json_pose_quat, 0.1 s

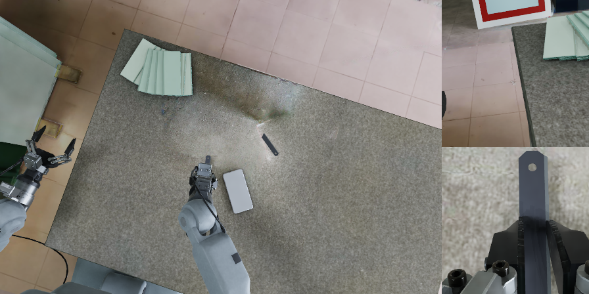R 549 -262 42, 43 6 -90, 14 -99 0, 17. L 542 220 164, 95 -12 -29, -13 -99 -1, 100. Camera 537 -326 1226, 9 3 -100, 26 -96 -1
{"right": {"position": [0.549, -0.262, 0.042], "rotation": [0.015, -0.972, -0.069, -0.222], "gripper": 0.017}, "left": {"position": [0.542, 0.220, 0.164], "rotation": [0.033, 0.801, -0.055, 0.595], "gripper": 0.100}}

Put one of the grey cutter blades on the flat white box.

{"right": {"position": [0.534, -0.292, 0.044], "rotation": [0.028, -0.968, -0.119, -0.221], "gripper": 0.001}}
